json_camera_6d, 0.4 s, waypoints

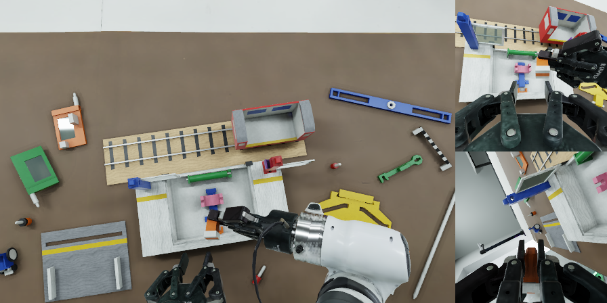R -24 136 646, -90 -10 42, 32 52 80, 16. L -58 204 591, 16 -46 88, 96 -13 -25, 44. Camera 873, 1 -15 -99
{"right": {"position": [-0.024, 0.136, 0.646], "rotation": [0.300, -0.851, 0.431, 0.317, 0.515, 0.796], "gripper": 0.016}, "left": {"position": [-0.058, 0.204, 0.591], "rotation": [-0.225, -0.881, -0.417, 0.961, -0.129, -0.246], "gripper": 0.044}}

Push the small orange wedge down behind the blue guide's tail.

{"right": {"position": [-0.033, 0.146, 0.653], "rotation": [0.279, -0.845, 0.456, 0.304, 0.528, 0.793], "gripper": 0.000}, "left": {"position": [-0.053, 0.201, 0.589], "rotation": [-0.249, -0.877, -0.410, 0.950, -0.140, -0.278], "gripper": 0.044}}
